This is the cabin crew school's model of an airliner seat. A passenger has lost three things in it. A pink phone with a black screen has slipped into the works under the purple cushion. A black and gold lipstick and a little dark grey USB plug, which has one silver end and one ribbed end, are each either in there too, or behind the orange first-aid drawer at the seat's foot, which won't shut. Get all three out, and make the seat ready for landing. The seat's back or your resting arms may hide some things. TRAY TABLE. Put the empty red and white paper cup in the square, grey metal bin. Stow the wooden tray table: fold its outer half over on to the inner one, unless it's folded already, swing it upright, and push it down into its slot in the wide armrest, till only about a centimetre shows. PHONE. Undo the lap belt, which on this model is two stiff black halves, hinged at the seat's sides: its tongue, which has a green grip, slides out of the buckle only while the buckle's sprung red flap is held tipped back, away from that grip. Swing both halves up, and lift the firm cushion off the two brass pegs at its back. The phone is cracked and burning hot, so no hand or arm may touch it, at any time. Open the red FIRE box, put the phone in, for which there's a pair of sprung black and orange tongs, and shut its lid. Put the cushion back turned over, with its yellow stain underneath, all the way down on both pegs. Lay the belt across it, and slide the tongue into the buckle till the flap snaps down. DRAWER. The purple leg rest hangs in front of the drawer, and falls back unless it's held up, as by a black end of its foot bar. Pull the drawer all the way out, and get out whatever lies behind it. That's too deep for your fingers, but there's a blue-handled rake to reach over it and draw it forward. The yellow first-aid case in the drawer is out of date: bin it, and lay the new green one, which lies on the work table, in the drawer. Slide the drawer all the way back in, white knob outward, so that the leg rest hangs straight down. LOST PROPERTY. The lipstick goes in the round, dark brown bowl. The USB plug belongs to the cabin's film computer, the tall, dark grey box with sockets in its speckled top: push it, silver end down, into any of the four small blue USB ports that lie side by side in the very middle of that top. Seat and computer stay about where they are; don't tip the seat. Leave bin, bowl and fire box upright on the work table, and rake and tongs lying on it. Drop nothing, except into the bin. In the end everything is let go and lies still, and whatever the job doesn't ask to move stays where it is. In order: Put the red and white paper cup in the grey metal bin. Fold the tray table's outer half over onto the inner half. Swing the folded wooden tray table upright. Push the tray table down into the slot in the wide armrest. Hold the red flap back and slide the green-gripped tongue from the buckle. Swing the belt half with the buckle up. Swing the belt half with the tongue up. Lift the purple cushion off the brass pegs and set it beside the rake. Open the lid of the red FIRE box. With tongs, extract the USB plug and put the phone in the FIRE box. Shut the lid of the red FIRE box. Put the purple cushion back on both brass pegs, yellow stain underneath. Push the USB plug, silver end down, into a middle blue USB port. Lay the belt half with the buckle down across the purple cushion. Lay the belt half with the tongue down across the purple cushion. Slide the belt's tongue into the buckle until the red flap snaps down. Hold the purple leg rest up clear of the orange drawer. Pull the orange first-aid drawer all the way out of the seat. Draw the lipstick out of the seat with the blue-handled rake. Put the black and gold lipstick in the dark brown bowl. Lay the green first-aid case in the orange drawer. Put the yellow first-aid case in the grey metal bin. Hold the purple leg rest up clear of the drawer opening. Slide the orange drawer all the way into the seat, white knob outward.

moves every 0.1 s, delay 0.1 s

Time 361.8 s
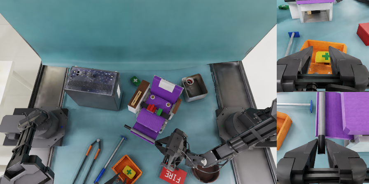C565 R516692277432564535546501589012 L481701249551509585585504448029

L503494508507495491500
L502495503503498496500
L502496503
L502496503
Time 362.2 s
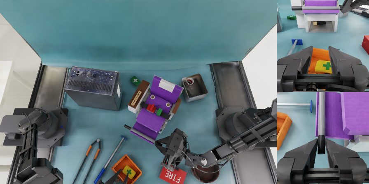C565 R516692277432564535546501589012 L481700250549501587587501451029

L502496503
L501496502
L501496502
L501496502
L502497502
L502497502
L501497502
L501498503
L501497502
L501497502
L501498503
L501497502
L501497502
L501497502
L501498503
L501497502
L502498502
L502498502
L501498503
L501498503
L501498503
L487499496492500504500
L472501491484501508500
L448504481473503514507
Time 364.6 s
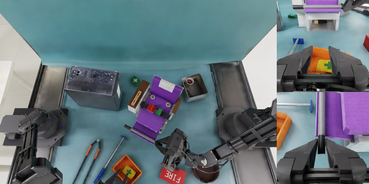C565 R516692277432564535546501589012 L478701250548509588588502452029

L430508473465505518507
L430512475467504518506
L438514480471502517500
L457511491481500512500
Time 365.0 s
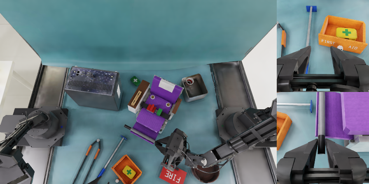C565 R516692277432564535546501589012 L456705241546550573585501447037

L472506496487500508500
L485503499493500504500
L492501501497500502500
L495500502
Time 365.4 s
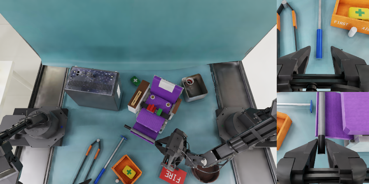C565 R516692277432564535546501589012 L450707239542561567585500447037

L496499502
L497499501
L497499501
L498500501
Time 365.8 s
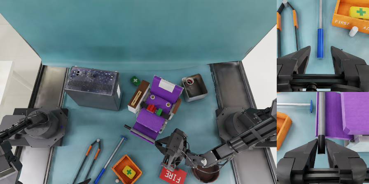C565 R516692277432564535546501589012 L449707240542561567585501447037

L498499501
L498499501
L498499501
L498500501
L498500501
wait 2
R498501500 L500506503
R496500499 L501511506
R496500499 L503520509
R496499500 L506527512
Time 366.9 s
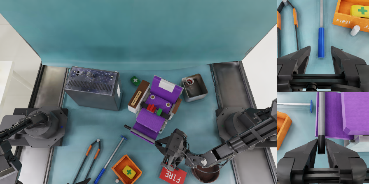C565 R516692277432564535546500589012 L449709240542562566584499446037

R497499500 L506527513
R497499500 L506524513
R497499500 L505517510
R497499501 L504513508
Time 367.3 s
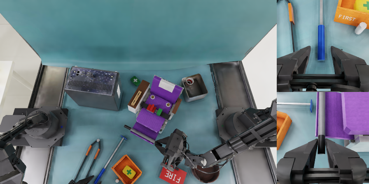C565 R516692277432564535546500589012 L450716243543562566584499446037

R497498500 L503509507
R497498500 L502507507
R497499500 L501506506
R497499500 L501506506
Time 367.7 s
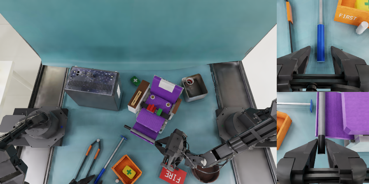C565 R516692277432564535546500589012 L451717243543562566584499446037

R497498500 L501506506
R497499500 L501506506
R497499500 L501505505
R497499501 L501504504
R497499500 L501504504
R497499500 L501504504
R497499500 L501504504
R497499500 L501504504
R497499500 L501504504501498501462
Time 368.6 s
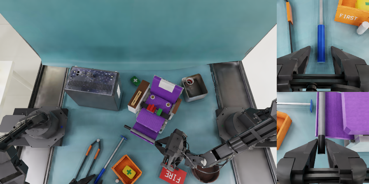C565 R516692277432564535546500589012 L451717244543561566584500446037

R497499500 L500503503500498501462
R497499500 L500503501500499500476
R497499500 L501503500499499500487
R497499500 L501503501499499500487
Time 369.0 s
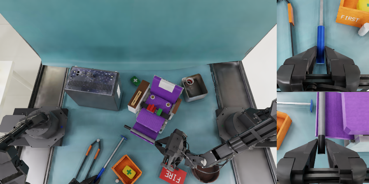C565 R516692277432564535546500589012 L451717244542561567585500447014

R497499501 L501503501500499501487
R497499500 L501503500
R497498500 L501503501
R497499500 L501503501
R497499500 L501503500
R497499500 L501503500
R497499500 L501503500
R497499500 L501503500
R497499500 L501503501
R497499500 L501497501
R497499500 L501491501
R497499500 L502477499499500501490
R497499500 L503461496499502500490
R497499500 L511451488493507503490
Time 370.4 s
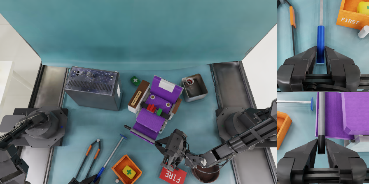C565 R516692277432564535546500589012 L451713245541561568585502447014

R497499500 L518447482488512507490
R497499501 L538460498484508507490
R497499501 L554475517483502506490
R497499500 L551490529490498502490
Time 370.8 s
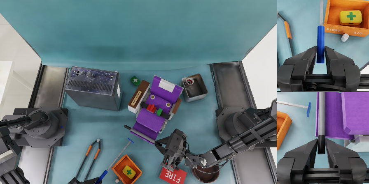C565 R516692277432564535546500589012 L461701245540573555578504438014

R497499500 L541498529495497499490
R497499501 L529501521499498497490
R497499500 L523504519501498497490
R497499500 L517505516502499498490
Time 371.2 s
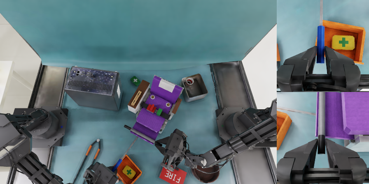C565 R516692277432564535546500589012 L473702255538575555582500442014

R497499500 L513504513502499498490
R497499500 L507502506
R497499500 L503500501
R497499501 L502499499
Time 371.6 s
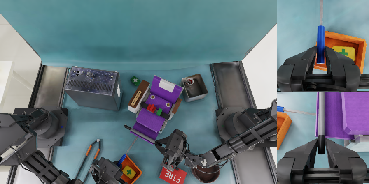C565 R516692277432564535546500589012 L476703258538573556583500444014

R497499500 L502499499
R497499501
R497499500
R497499501
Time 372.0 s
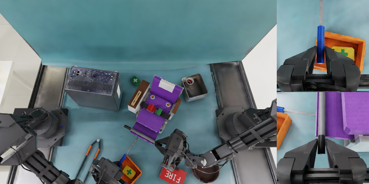C565 R516692277432564535546500589012 L476703258539573556582500443014

R497499500
R497498500 L504500503
R497498500 L507501506501499500490
R498498499 L514503516502497499490
R498498499 L520502522503496498490
R497498500 L524503526503496497490
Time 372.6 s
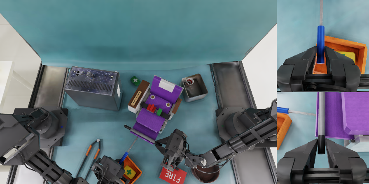C565 R516692277432564535546500589012 L479705263538571559584501445014

R497498499 L525504527503496497490
R497498500 L524504526503497497490
R497498499 L522504526503497497490
R497498499 L520504524503498496490
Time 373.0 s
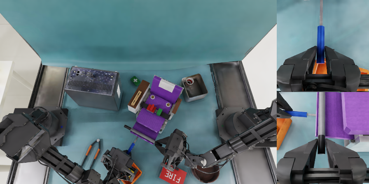C565 R516692277432564535546500589012 L487707272537568564586502449014

R497498499 L518504524503499496490
R497498499 L517504523503500497490
R497498499 L515505524503500498490
R497498500 L510505520503500498490
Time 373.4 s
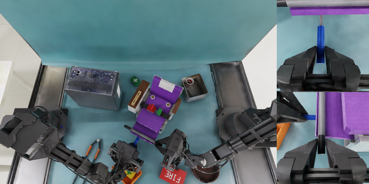C565 R516692277432565535546500589012 L493709280539564567586501449014

R498498500 L507503516
R498498499 L503502508
R498498500 L501500504
R497498500 L499501502498500502490
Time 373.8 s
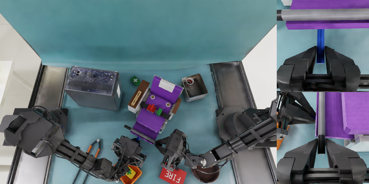C565 R516692277432565535546500589012 L495710284540562567586500449014

R497498500 L499503503495500503490
R498498499 L499502503494500504490
R498499500 L500500503494499503490
R498499500 L501496501496499501490
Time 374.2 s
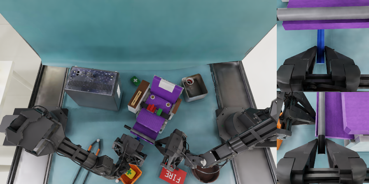C565 R516692277433565535546500589012 L495712285537567564586502449014

R498499499 L500495500
R498498499 L501495500
R498498499 L501494500
R498499499 L501494500
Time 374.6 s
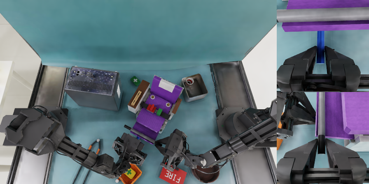C565 R516692277433565536547500589012 L495712285537568564586502449014

R498498500 L501494500
R498498499 L501494500
R498499499 L501494500
R498498499 L501495499
R498498500 L501496500
R498498500 L501497499
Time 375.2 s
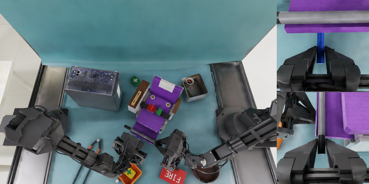C565 R516692277433565536547500589012 L494712285536569563587501450014

R498499500 L502497499
R498498499 L502497500
R498498500 L502497499
R498498499 L502497499
R498498499 L502497499
R498499499 L502497499
R498498499 L502497499
R498498499 L501498499
R498498499 L501498499
R498498499
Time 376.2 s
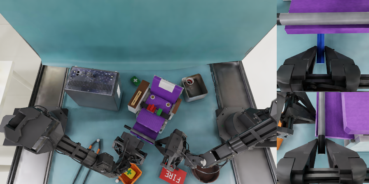C565 R516692277433565536547500588012 L495711285536569563586501450014

R498498500
R498498499
R498498500
R498498499
R499499500 L499499497
R499499501 L498497494499501500490
R499499501 L494495489497500501490
R499499501 L491493482496500503490
L487492476495500504490
R499499501 L486490472494501504490
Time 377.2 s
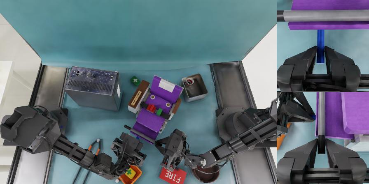C565 R516692277433565536547500588012 L492709281534572560587501450014

R499499501 L484488470494501503490
R499499501 L483488469494501503490
L480489469494502504490
R499499501 L479490470495504504490
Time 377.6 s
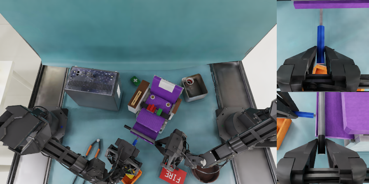C565 R516692277433565536547500588012 L487705271532577555586500449014

R499499501 L478491470495504503490
R499499501 L476492471495504504490
R499499501 L474494473496505505490
L472496474496505505490
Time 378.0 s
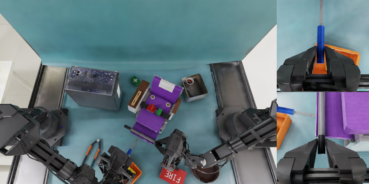C565 R516692277433565536547500588012 L480700261533582547583499445014

R499499501 L472497474496505505490
L473496474496505505490
L473497474496505506490
R499499501 L473496473496505506490
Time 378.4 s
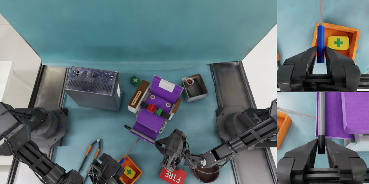C565 R516692277433565536547500588012 L472697252532586540580498440014

L474496473497505505490
R499499501 L476495471497504504490
R499499501 L481496475497504503490
R499499501 L485497480497503503490
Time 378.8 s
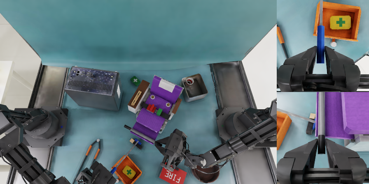C565 R516692277433565535547500588012 L464695243530588536577500436014

R499499501 L491499488499502502490
R499499501 L496500494
R499499501 L498502496
R499499501 L499502497
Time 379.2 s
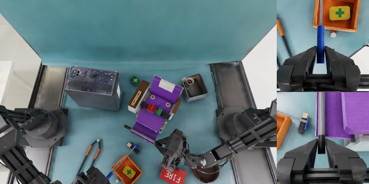C565 R516692277433565535547500588012 L462694241529589534576500435014

R499499501 L499502497
R499499501 L499502497
R499499501 L499503497
R499499501 L498503498
R499499501 L498502498
R499499501 L498503498
R499499501 L498503498
R499499501 L498503498
R499499501 L498502498
R499499501 L499502498
L499502499
R499499501 L500502499
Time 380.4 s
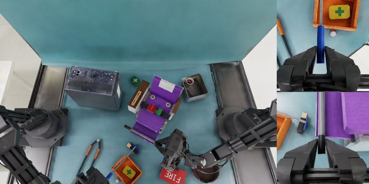C565 R516692277433565535547500588012 L462694240529589534576500435014

R499499501 L500502499
R499499501 L500502499
R499499501 L500502499
R499499501 L500502499
R499499501 L500502499
hold
R499499501 L500502500
L500503501
R499499501 L500502501
R499499501
R499499501
R498502499 L499499499504500497490
R498506497 L497497498508499493490
R497518495499499500500 L487506497516495489490
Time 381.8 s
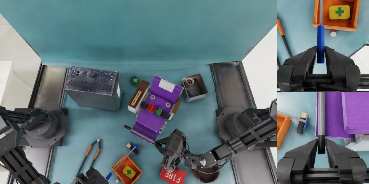C565 R516693276433565535547500588012 L462694240532587538576500435014

R498528495499499499500 L478515498523490487490
R500534500499499497500 L473532507524484486490
R503535504499499496500 L472543516523481485490
R507535510499499495500 L483543517515486490490
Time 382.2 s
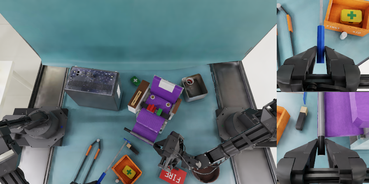C565 R515703276434567534547502588012 L453704241536568564587501451014

R511534515499499495500 L493538514509492495490
R514529520499499495500 L499528509504497498490
R516525523500499496500 L500522506
R515519521501500497500 L500515505
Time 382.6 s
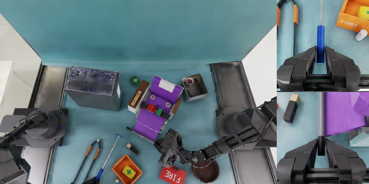C565 R517713280435570531545503589011 L451715243535561571590501456014

R513514520501501497500 L500510504
R510508515501502498500 L499505505
R509506511501502498500 L500503505
R507503509501502499517 L500501504
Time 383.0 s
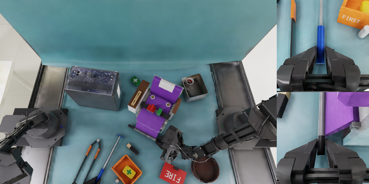C565 R519715283436571530544502590011 L451717243535561571590500456014

R507503509501502499517 L499502505
R506502505501502499511 L499501505501499500526
R506502502 L499501505501499500526
R506502501 L499501505501499500520
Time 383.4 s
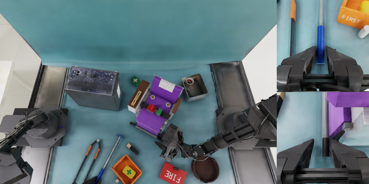C565 R519716285437571532547502588027 L451717243535561571590500456035

R505502501 L500501504
R508498499 L499501505
R512495497 L499501505
R518485492502500499500 L499501504
